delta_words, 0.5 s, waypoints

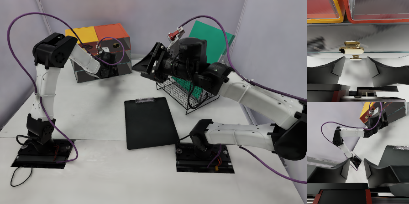R -44 339 567, -79 11 60, 47 74 48, 50. L -284 593 954, -32 36 88, 94 2 34, 74. Camera 637, 0 65 76, 100 0 0

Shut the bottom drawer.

R right 0 close 1 L right 10 up 5 near 23 tipaway 0 close 1
